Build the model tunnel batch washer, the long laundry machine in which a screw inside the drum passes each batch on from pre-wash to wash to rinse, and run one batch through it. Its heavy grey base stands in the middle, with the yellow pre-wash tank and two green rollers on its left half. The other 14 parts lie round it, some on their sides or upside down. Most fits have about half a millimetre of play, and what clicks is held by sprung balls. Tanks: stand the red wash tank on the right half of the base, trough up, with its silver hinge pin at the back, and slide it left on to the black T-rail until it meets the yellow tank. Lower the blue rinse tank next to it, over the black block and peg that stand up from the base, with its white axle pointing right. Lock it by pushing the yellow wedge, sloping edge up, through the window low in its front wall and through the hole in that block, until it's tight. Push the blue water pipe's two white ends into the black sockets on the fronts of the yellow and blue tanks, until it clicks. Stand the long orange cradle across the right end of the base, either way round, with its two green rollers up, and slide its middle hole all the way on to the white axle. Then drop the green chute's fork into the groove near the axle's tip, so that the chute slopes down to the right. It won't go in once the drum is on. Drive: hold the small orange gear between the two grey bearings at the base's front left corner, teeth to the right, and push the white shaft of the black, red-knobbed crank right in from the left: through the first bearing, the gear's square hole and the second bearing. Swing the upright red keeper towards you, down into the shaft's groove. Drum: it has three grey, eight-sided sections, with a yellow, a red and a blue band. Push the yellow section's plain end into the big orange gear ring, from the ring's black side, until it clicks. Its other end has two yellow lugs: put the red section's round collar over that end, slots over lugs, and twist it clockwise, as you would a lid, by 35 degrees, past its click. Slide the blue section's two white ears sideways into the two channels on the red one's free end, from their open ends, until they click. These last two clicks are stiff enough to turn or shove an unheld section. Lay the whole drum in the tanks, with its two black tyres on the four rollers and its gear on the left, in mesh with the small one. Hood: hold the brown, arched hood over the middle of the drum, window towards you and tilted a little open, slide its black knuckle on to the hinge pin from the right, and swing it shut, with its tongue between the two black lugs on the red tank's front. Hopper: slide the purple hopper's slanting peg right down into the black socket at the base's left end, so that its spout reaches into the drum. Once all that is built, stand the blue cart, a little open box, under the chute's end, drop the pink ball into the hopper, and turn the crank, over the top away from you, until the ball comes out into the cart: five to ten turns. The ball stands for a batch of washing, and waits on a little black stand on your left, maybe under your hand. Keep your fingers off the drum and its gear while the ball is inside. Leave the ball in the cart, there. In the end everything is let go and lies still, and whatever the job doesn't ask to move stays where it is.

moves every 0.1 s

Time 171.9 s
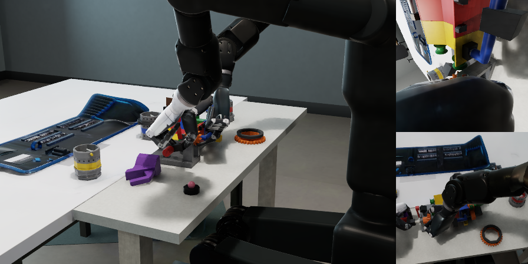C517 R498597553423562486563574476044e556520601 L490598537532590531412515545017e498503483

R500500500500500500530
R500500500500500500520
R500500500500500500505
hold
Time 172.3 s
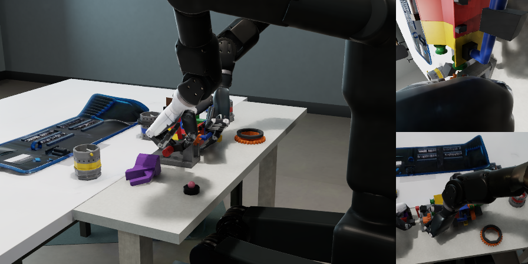C517 R498597554423562486563574477063e556519602 L490598537532590531412515545017e498503483

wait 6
R512488503
R524477505500501501500
R521464512491506501500
R512456517483510501500
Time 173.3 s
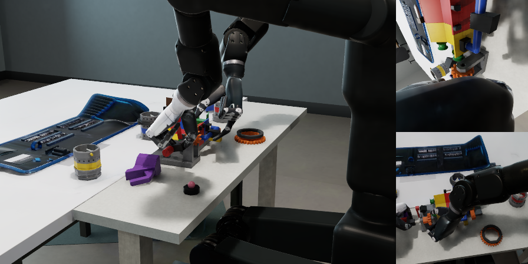C517 R505591553423562485563572471063e559514608 L490598537532590531412515545017e498503483

R493463524476518502500e524496542
R480472524472524502500e523514536
R474481522471526502500
R472485520470526502500
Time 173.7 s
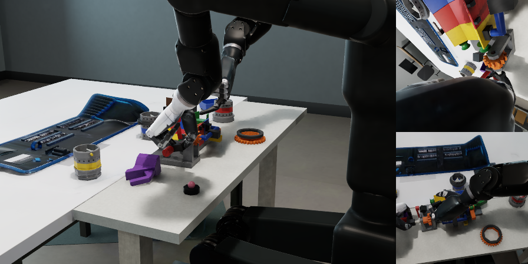C517 R497576561416553488543553427063e568518622 L490598537532590531412515545017e498503483

R471488519470525502500
R470489516470524502500
R471491514472523501500
R472493512474521500500
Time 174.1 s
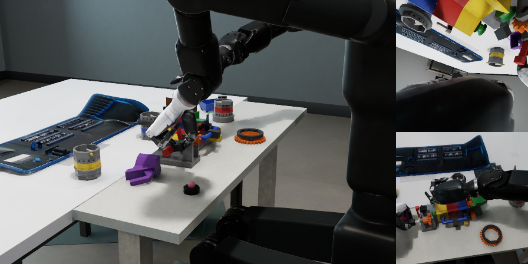C517 R485570568412547498513519403063e572530626 L490598537532590531412515545017e498503483

R484498504485512500500
R496502498495503500500
R500501497
R500499498
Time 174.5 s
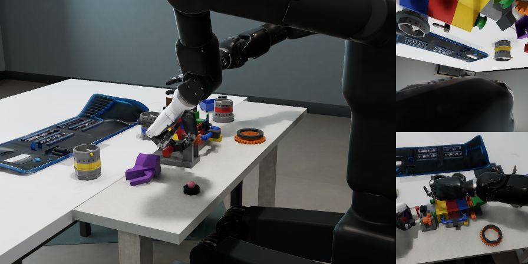C517 R482571569412548500506511401063e572535625 L490598537532590531412515545017e498503483

R499498498
R499498498
R500498498
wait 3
L502500503501500501490
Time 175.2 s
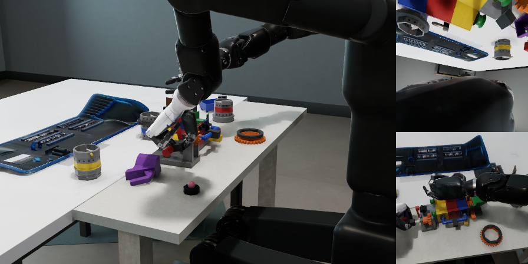C517 R482570569412547499506510401063e572535624 L490598537532590531412515545017e498503483

L504501506503501501490
L503501506503501501490
L503501504
L502500504
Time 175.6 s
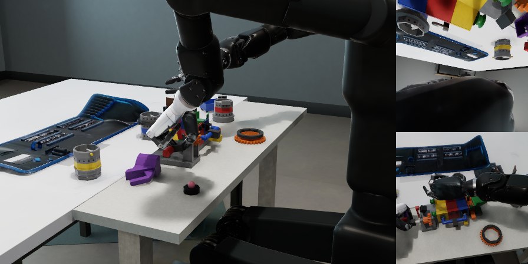C517 R482570569412547499506510401063e572535624 L490599538530590532412513545017e498504483

L501499506
L502499507
L502499507
L502499506
